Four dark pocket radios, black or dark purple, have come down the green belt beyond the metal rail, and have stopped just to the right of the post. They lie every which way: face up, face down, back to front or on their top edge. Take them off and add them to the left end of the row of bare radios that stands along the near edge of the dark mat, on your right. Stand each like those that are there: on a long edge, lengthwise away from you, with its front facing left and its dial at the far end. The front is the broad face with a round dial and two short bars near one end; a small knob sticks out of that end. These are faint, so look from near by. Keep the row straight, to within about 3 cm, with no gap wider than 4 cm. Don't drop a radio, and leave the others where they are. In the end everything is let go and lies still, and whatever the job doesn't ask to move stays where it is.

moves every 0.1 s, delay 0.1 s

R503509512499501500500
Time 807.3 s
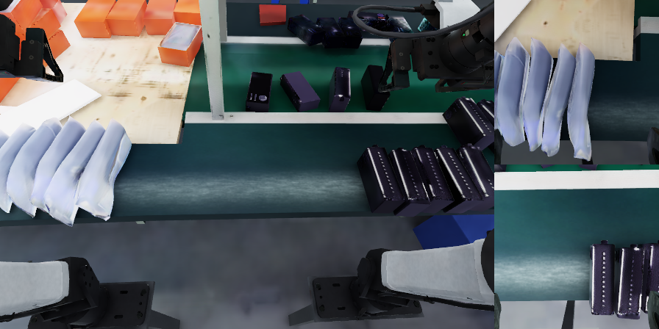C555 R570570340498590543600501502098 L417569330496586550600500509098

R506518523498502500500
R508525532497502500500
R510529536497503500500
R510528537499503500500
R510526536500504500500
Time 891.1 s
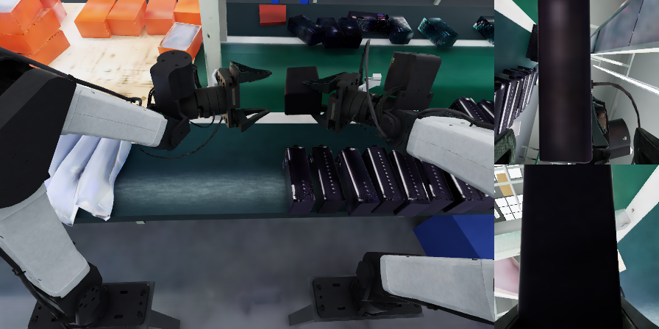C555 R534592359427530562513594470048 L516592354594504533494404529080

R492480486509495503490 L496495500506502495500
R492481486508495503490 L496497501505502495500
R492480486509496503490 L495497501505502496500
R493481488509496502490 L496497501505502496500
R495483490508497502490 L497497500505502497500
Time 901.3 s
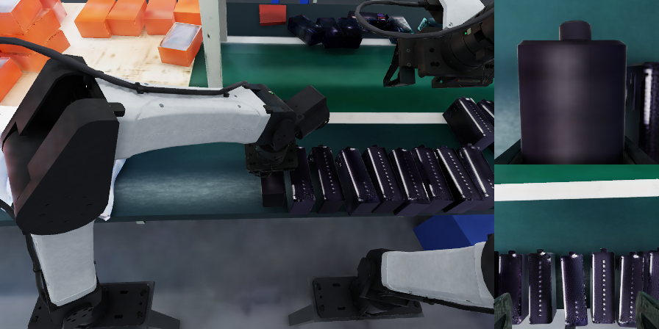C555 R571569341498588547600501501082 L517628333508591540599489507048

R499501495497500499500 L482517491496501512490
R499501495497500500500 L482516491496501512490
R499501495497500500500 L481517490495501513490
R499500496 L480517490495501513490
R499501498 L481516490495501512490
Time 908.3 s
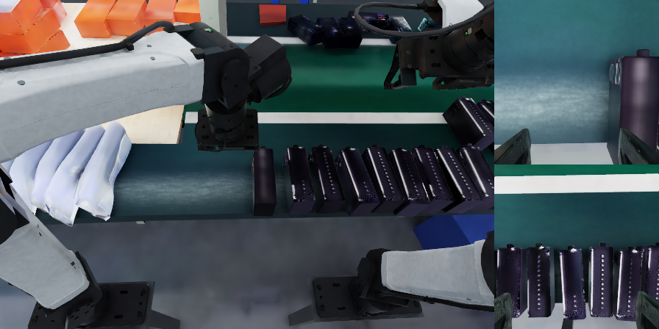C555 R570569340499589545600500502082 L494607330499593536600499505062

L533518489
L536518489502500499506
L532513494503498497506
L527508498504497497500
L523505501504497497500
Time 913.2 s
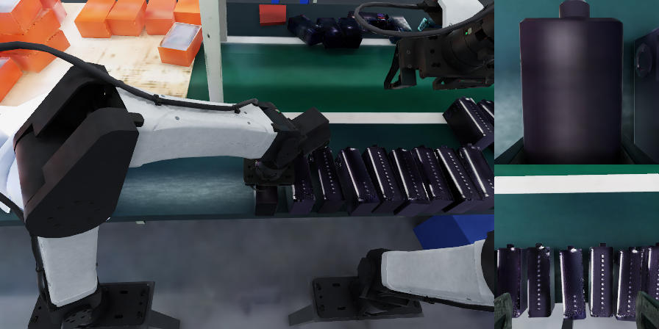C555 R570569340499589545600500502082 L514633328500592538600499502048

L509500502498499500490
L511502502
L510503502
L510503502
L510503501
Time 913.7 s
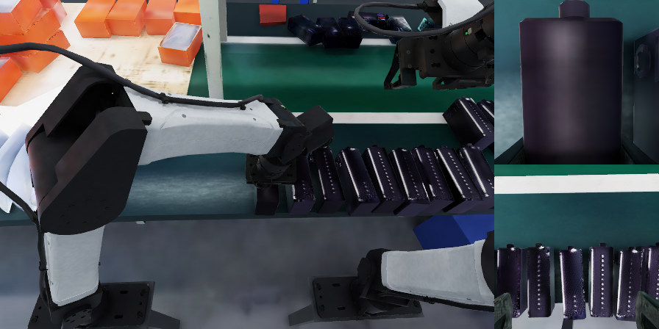C555 R570569340499589545600500502082 L514633328498593537600501502048

L510503501500498497490
L510503502500498497490
L510503502
L509503502
L509503502
L509503502
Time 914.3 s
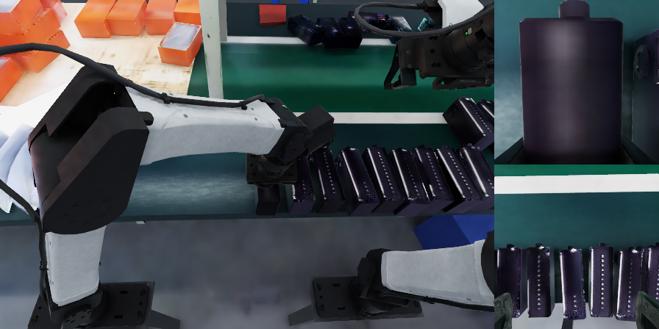C555 R570569340499589545600500502082 L515633328497593536600501504048

L509503502
L509503502
L509503502
L509503502
L509503502
L509503502
L509503502
L509498502
L508493502
L508493502
L508494502
L508494501
L508494502
L508494502
L508494501
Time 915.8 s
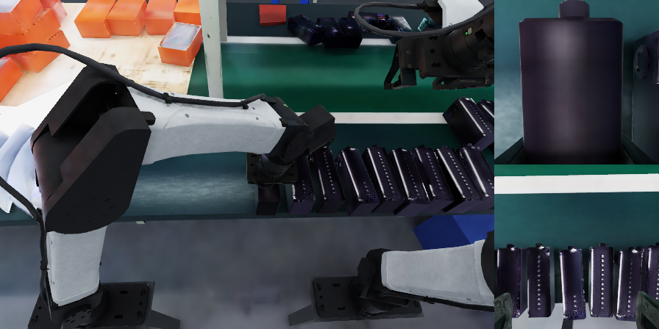C555 R570569340499589545600500502082 L515633328497593536600502504048

L508494501
L507494501
L506495501
L503495501
L500495501
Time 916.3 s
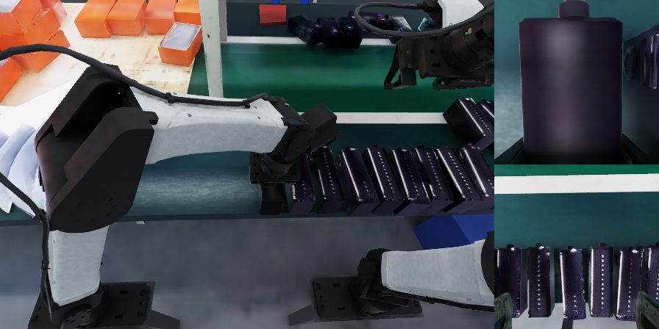C555 R570569340499589545600500502082 L517633328500593536600498504048

L497495501
L496495500
L496496500
L496497500
L496497500
L497496500
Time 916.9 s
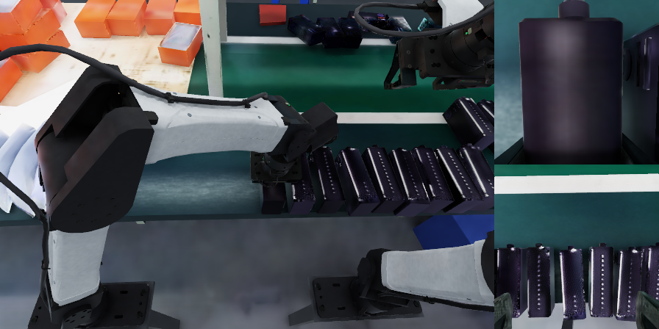C555 R570569340499589545600500502082 L517633328500594535600498504048

L497497501
L498496501
L499496501
L500497501
L501497501
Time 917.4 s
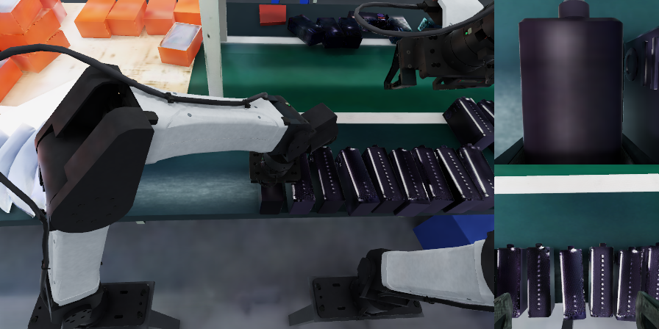C555 R570569340499589545600500502082 L516633329499593536600500505048

L501497500
L501497500
L501497500
L500497501
L500497500
L501498500
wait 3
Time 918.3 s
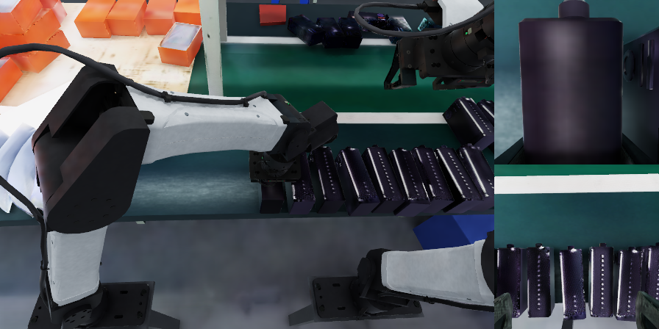C555 R570569340499589545600500502082 L517632329500593536600499505048

L500504500
L500507500
L500508500
L500509500
L500509500500500501514
L499509499500500501510
L498509499500500501509
L498509498
L497510497
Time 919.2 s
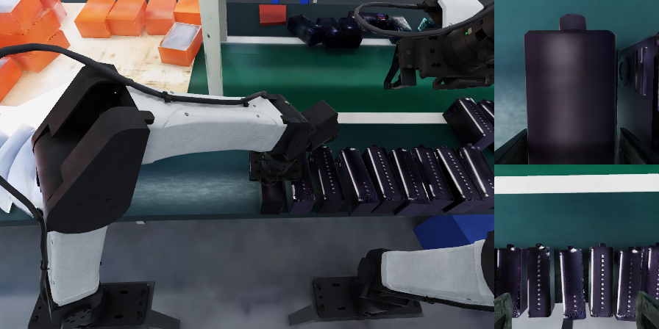C555 R570569340499589545600500502082 L517631330501592538600497505058

L496510496498501502500
L496497496498500502500
L496482497498500502500
L497469497
L499458498
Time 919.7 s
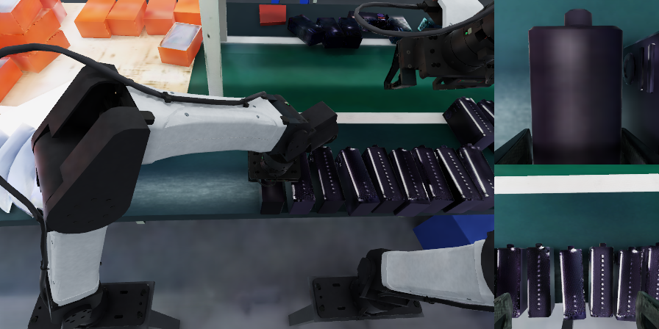C555 R570569340499589545600500502082 L517630329499593537600499505058

L498455498
L495458496
L482464495497500503500
L470468494497501503500
L466477493497501503500
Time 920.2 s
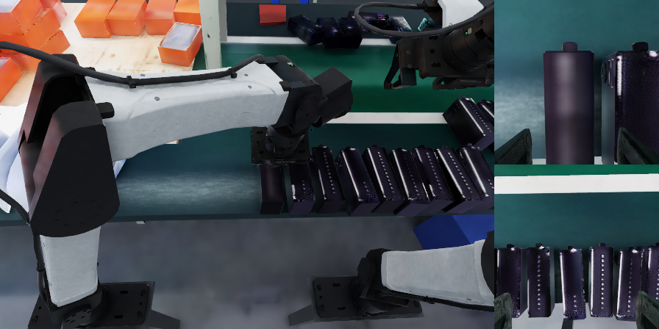C555 R570569340499589545600500502082 L516614329501592539600497504058

L468485495497501502500
L473497495496501503500
L480505495496501504500
L484506495496501503500
L486504496496501502500
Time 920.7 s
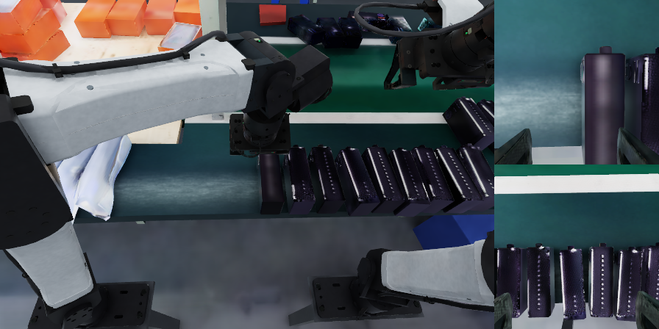C555 R570569340499589545600500502082 L507609329500592539600498505058

L487501497497501501500
L488499497497501501500
L489500497497501501500
L492502496497502501500
L493504496497501501500
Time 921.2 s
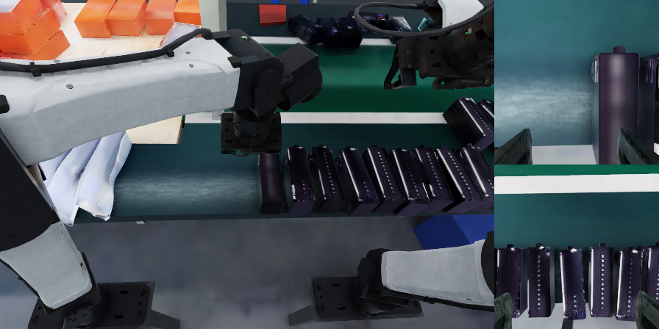C555 R570569340499589545600500502082 L503607329499592539600498505058

L495504497497501501500
L497503497497501500500
L498503498497501500500
L498503498497501500500
L498503498
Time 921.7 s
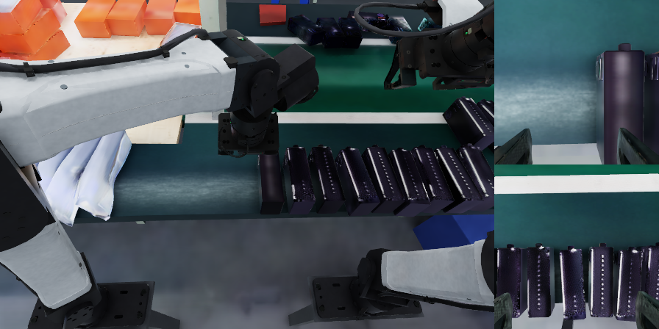C555 R570569340499589545600500502082 L502608329499592538600499504058

L499502498
L499502498
hold
hold
hold
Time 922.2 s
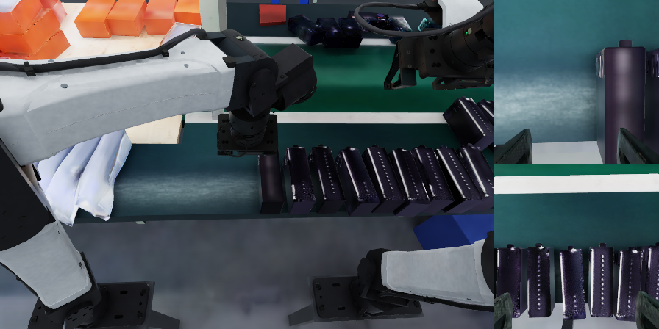C555 R570569340499589545600500502082 L502608328500593537600499504058

hold
hold
hold
hold
hold
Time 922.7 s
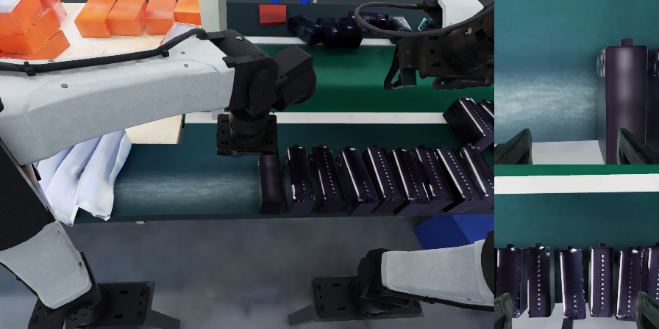C555 R570569340499589545600500502082 L502608328500593537600499504058

hold
hold
hold
hold
hold
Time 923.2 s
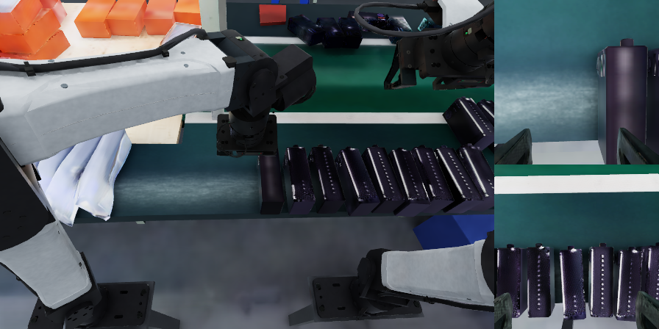C555 R570569340499589545600500502082 L502608328500593537600499504058

done
